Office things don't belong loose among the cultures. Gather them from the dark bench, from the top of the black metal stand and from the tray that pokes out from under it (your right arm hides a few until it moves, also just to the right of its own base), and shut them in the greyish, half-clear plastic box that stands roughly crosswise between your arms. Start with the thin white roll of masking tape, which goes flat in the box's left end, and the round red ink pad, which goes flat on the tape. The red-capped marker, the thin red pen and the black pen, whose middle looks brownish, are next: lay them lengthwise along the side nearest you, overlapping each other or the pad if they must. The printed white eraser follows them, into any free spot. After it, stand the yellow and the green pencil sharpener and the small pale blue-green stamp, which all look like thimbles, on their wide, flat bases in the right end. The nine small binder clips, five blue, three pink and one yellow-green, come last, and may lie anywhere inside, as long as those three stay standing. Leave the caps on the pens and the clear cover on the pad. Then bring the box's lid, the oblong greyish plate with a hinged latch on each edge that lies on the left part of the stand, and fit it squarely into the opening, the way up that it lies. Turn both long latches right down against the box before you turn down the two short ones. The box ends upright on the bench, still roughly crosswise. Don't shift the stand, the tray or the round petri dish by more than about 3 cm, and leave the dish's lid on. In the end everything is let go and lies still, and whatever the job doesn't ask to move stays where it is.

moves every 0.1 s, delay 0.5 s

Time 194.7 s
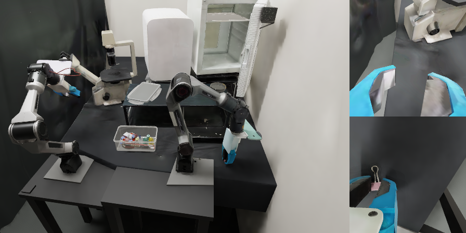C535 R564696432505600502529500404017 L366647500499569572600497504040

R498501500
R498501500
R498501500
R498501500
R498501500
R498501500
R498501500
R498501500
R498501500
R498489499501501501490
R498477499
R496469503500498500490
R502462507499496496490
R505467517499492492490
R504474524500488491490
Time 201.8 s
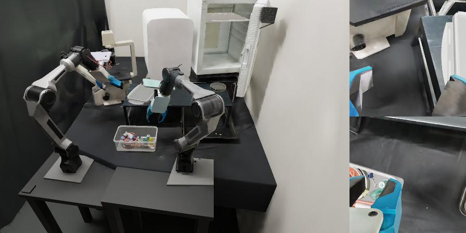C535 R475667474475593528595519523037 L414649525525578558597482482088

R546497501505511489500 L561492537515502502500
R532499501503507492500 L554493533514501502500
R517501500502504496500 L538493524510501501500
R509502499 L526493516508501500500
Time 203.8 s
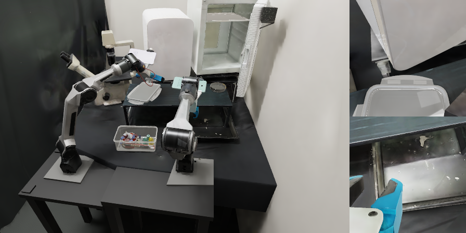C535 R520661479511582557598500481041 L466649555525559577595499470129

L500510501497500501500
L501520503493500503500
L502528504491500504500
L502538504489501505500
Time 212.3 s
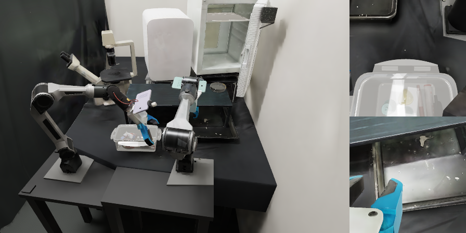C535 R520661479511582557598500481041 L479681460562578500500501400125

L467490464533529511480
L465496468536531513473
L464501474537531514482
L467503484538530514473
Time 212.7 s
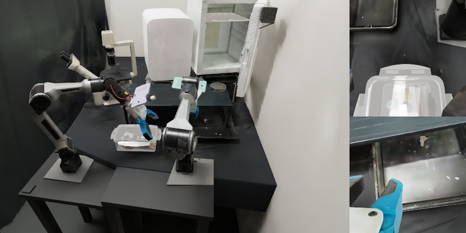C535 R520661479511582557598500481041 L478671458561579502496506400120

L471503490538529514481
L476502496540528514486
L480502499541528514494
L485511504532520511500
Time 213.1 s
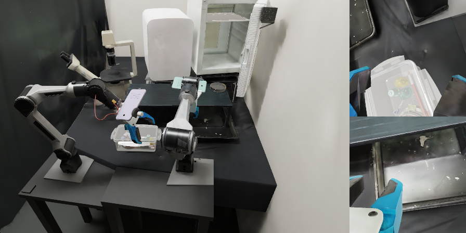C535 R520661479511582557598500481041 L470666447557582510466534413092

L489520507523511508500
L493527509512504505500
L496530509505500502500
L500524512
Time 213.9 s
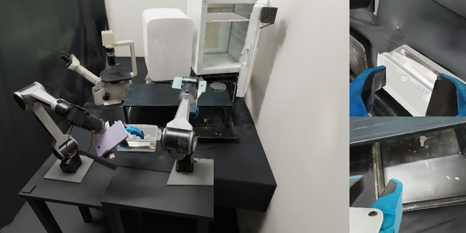C535 R520661479511582557598500481041 L457673440550578538422559481061

L499500509503501501500
L498501506
L498501506
L499500506
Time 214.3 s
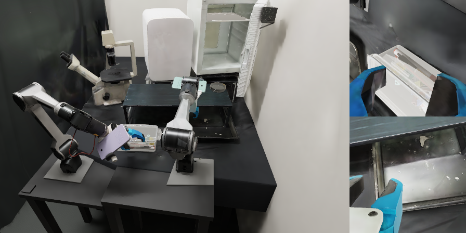C535 R520661479511582557598500481041 L458678443550578538422559479061

L499500506
L499500506
L498500505
L498501504
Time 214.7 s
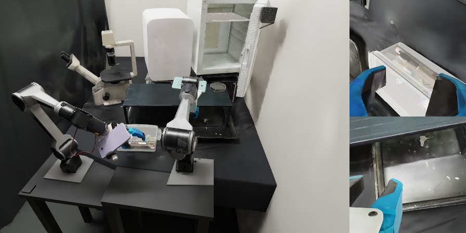C535 R520661479511582557598500481041 L458678444550578538422560480061

L498501503
L498501502
L499501501
L499501501
hold
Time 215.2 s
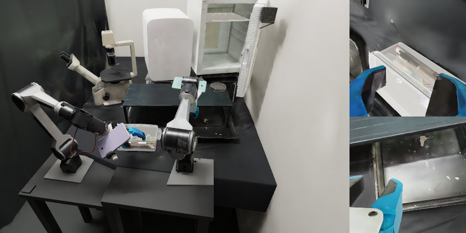C535 R520661479511582557598500481041 L458678445550578538422560481061

R490501500498489497500 L498498492
R480501501496478494500 L498496483500500501500
R467501501494464491500 L499483483501499501500
R459501501493456489500 L501470483
R455503499494451488500 L505467485495499497500
R455504499495450488500 L506471486492500497500
R456504499496449488493 L491482504484491495500
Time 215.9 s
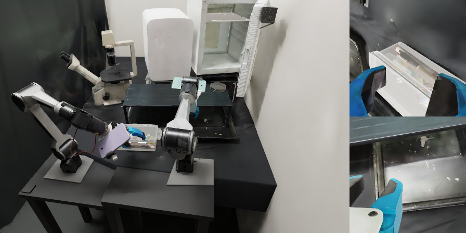C535 R520661479511582557598499482041 L458678445550577539422560482061

R457504499497449488493 L477489524478482493500
R457505499499448488491 L461488542473470488500
R458505500501448488494 L454486549472465484500
R458506500502448488492 L450481551475461480500
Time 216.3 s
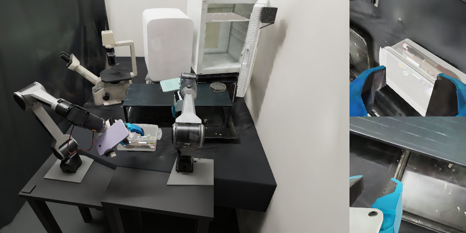C535 R507661480493584554593486533041 L458669443549577541422560481061

R459506501503448489494 L450478551479460478500
R458506502505447490492 L450476551483458477500
R458506503506447491494 L450474551486457476500
R457506503507447492492 L455475544489460478500
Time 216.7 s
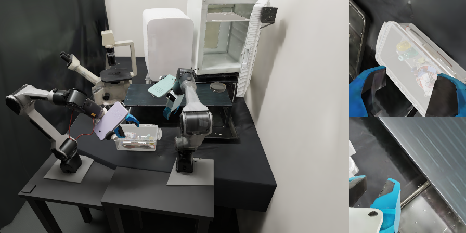C535 R495662480479586546564477574032 L451665451547580537432559457061

R457506503508447493494 L461476539491464479500
R457507502509447494492 L466477534493467480500
R457507502510447496495 L469478533495468480500
R457507503511447497500 L480480525498476483500
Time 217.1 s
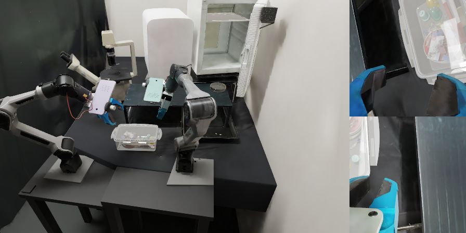C535 R480664481465589531502468595020 L429658474544578543482555418061

R456507504512447498500 L490483518499483486500
R459506505513450499500 L502485510500492489500
R461506506513453500500 L510487505501498491500
R474513504508465500500 L513488503502500493500
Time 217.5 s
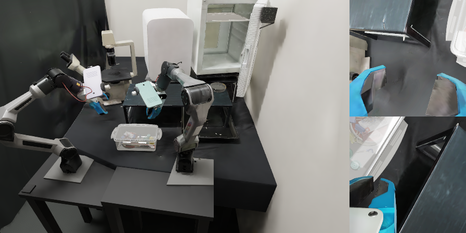C535 R468667482459590517453463580011 L413654487536576554525547416061

R485520500502476500500 L514488503503501494500
R494527498499488500500 L513488503503501495500
R497530498499495500500 L513489503502501495500
R499526493 L510491503502501496500
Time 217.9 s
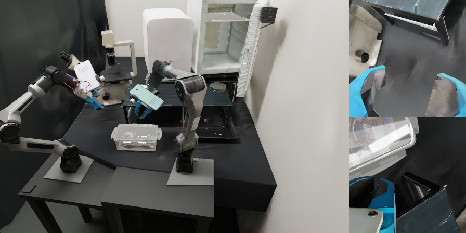C535 R455669485455589505417456536008 L403652493530574560549541423061

R500521490 L507493501501501497500
R499511487 L505496500
R497502485 L502498500
R496497489
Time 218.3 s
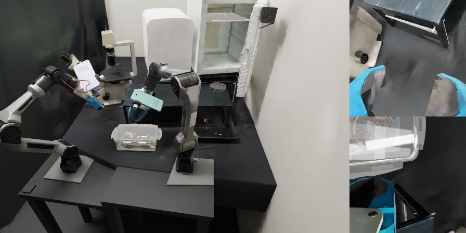C535 R448676485455589495411455505008 L404651493532573560551540424061

R497497493
R499499494 L499502500
R499500494
R499500494
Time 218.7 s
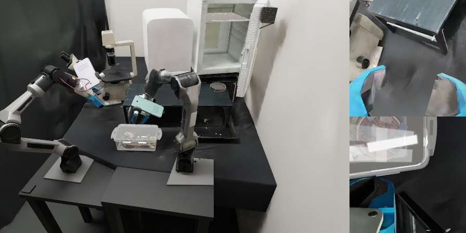C535 R449682483455589495411455505008 L407648494535571561552540424061

R499500494
R499500495
R500500496
R500500497
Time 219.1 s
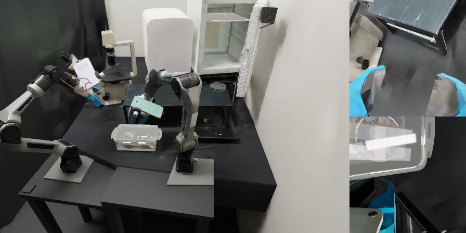C535 R448681482455589496411455504008 L407648494535571561552539424061

R500500497
R500500497
R500500497
R500500498
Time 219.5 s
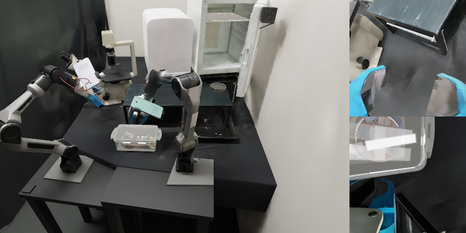C535 R448681482454589496411455504008 L407648494535571561552539424061

R500501498
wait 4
R500496506
R499491514
R500479511500499500500
R502471507
R511473504500509499500 L506506492494494492500
R519477504500519497500 L511511485488488484500
R534485496497534495500 L519519474478479475500
R545491488494544494500 L525523467472474469500
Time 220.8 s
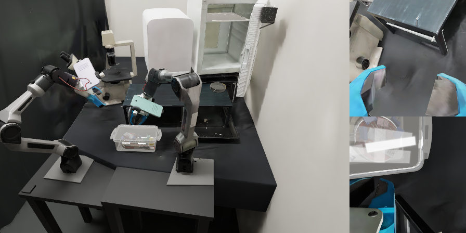C535 R448680481454589494411455504008 L407648494535571561552539424061

R552496481492550494500 L528525463468471466500
R552498482493553495500 L530527462467470466500
R550499485494554498500 L529524463465469468500
R549501487496554500500 L527520466465467469500
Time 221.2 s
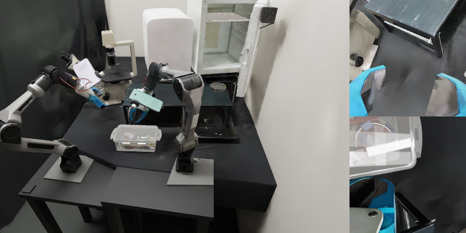C535 R450671479454589496412456515008 L409650491538572558560529426061

R546502491497554502500 L526512470465466470500
R544503494498553503500 L525509471465465471500
R539505497499548504500 L522508475468469475500
R535507499500541504500 L519508477471473479500
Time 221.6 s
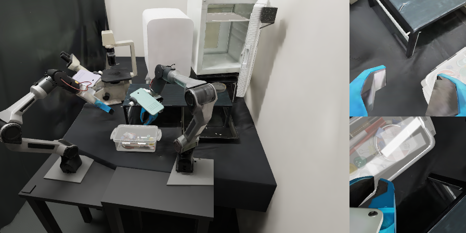C535 R463669471460592507427464558008 L417658482546575547581487443061

R525521501498525500500 L511519486483484488500
R515533502496511497500 L505529493493492495500
R503530507499502497500 L507526499500497498500
R493522512 L513516502502499497500
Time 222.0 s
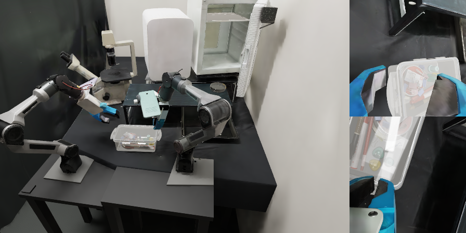C535 R479671463470592523480470593008 L426665471555576535582443495061

R486509515504501501500 L515505503502499497500
R484502514504501501500 L514499503502498498500
R490498514504501500500 L509497503501498498500
R494497514504501500500 L505497503500497499500
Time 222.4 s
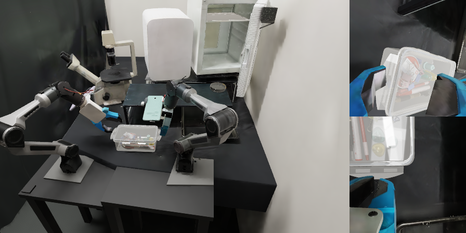C535 R487678460477594525505475597008 L429673466558576530574436520061

R496496515504501500500 L502497503
R496496515504500501500 L502497503
R496496515505500501500 L502496504
R496495515505500501500 L502496504
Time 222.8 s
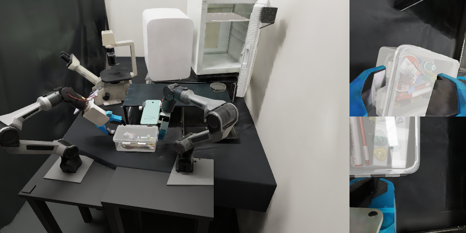C535 R483683459477594524505476597008 L433676466559574531573434518061

R496496513504500501500 L502496503
R497496510 L502496503
R497497506 L502497502
R497497504 L502497502
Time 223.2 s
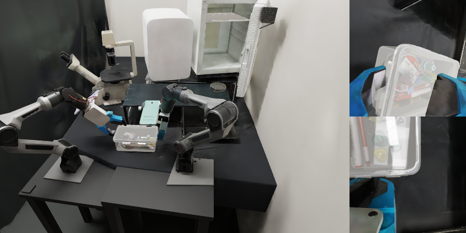C535 R483683459477594524506477597008 L433676466559575531573435519061

R497497503 L502497502
R497498502 L502497501
R498498502 L502497501
R498499501 L502498501
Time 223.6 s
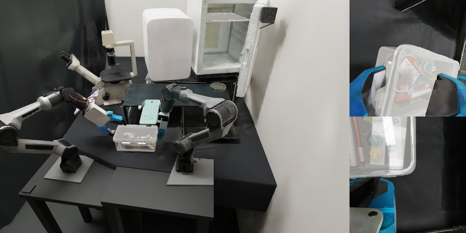C535 R483683462478594526506474596008 L433676466558575532573435520061

R498499501 L502498501
R498499500 L502498500
L502498500
L502498500
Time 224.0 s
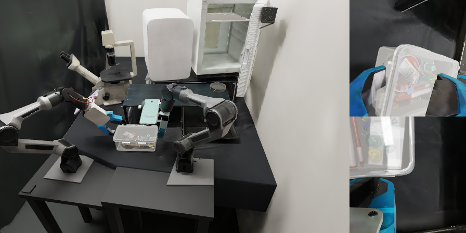C535 R483682462478594527505473596008 L433676466558575532573435520061

L501498500
L501498500
L501498500
L501498500
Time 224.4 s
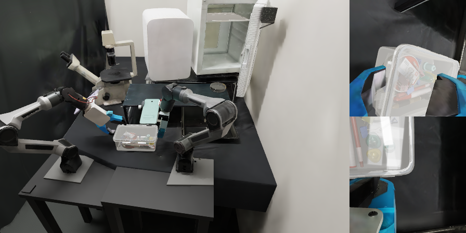C535 R483682463477593528505473596008 L433676467558575532573435520061

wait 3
R507499499 L493498500
R514499498499501499500 L484498499
R514489496500499499500 L485487496499501500500
R515481491 L486480490498504503500
R515478492500500498500 L486480491500504505500
R515481493501502498500 L483484496501502506500
R525490499501510498511 L464495512504493508500
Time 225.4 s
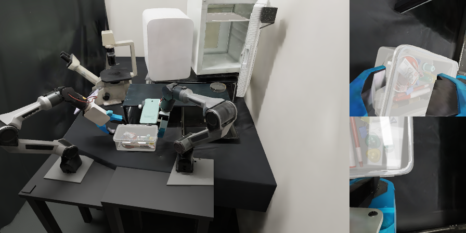C535 R483682463477593528506473596008 L433676467558575532573434521061

R536498504500518498511 L445503526506484511500
R549496510502525499531 L428506535507477514494
R555490515505529499526 L419501537507474514494
R553487514507528500518 L415494535506472514493
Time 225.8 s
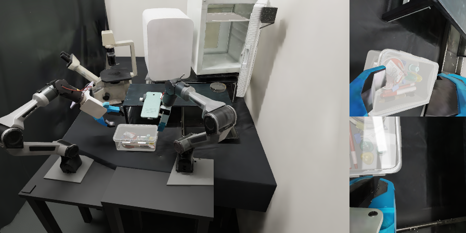C535 R483673466473590533508468594008 L432663469562570536568429520061

R548487512507526500506 L413491531504472514500
R538492507505520500500 L413490527502473513500
R529497503502514499500 L412490525500472512500
R519503497500508498500 L420495520498476512500
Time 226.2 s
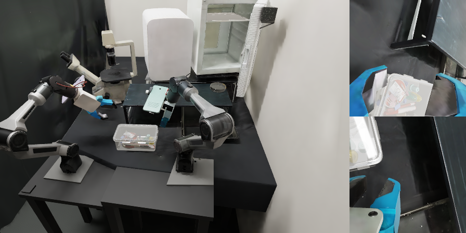C535 R490667472476587544530463588037 L418658480550569553567431527057

R512506493498503497500 L428501517495479511500
R509508491497501497500 L445506510495484508500
R509509491496500496500 L457509504495489507500
R509509491496500496500 L473513498494494506500
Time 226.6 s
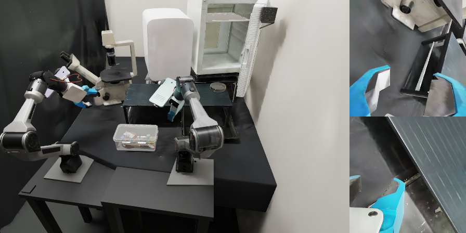C535 R502660479487580558554456572049 L393649494523564573561432541052

R508509490496500497500 L482514495494497505500
R508509491496500497500 L487516493494499504500
R505509491497500498500 L489516492494499504500
R502507493497500499500 L490516492494500504500
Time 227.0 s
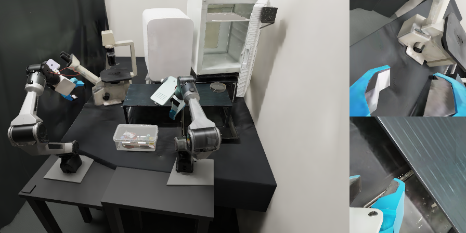C535 R503659481489579560558456569049 L376644501504564577556435551052

R502505496 L492516492494500504500
R501503498 L493515493494500504500
L494514493495500503500
L497510495496500501500
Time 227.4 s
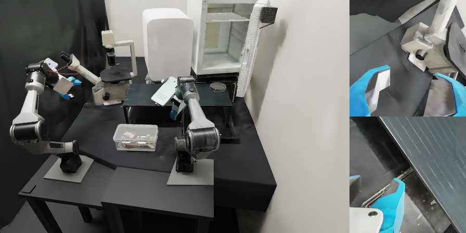C535 R505659480490579560557455569049 L371643503499564577554435554052

L500506497
L501502499
hold
hold
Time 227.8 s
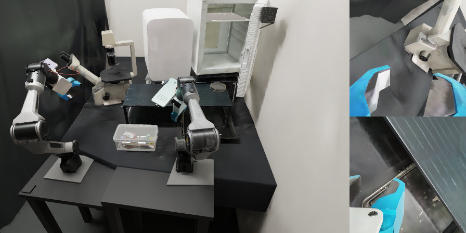C535 R506661478491581558557456570049 L369645502497565576555438556052

hold
hold
hold
hold
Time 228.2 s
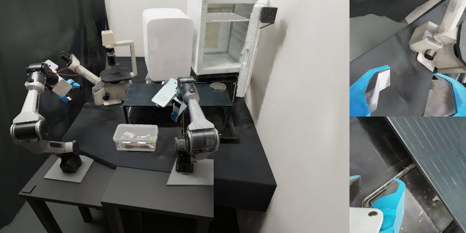C535 R506661478491581558557456570049 L368647501496568574556440558052

hold
hold
hold
hold
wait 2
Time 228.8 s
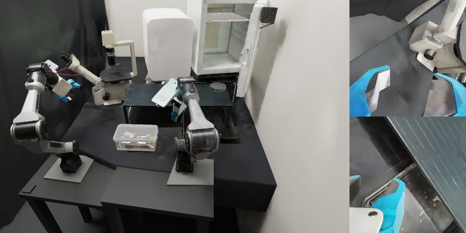C535 R506661478491581558557456570049 L369647501497568574556440558052

hold
hold
hold
hold
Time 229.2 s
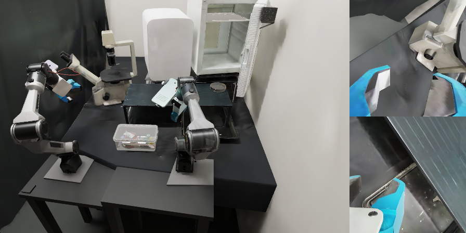C535 R506661478491581558557456570049 L369647501497568574556440558052

hold
hold
hold
